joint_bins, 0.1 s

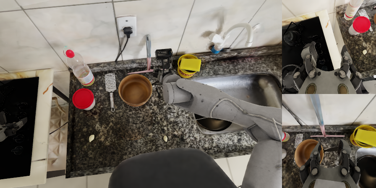R joints -175 51 175 -99 13 57 20, 594 -125 177, 79 8 -61, 5 -100 -7, 57. L joints 62 29 -39 -103 -10 -23 -4, 410 522 211, 74 -20 -64, -26 -97 0, 78. Camera 185 21 908, 36 -4 -93, -12 -99 0

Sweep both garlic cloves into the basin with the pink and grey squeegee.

112 133 147 140 98 128 150 122 128 128 128 128 128 128 128 166
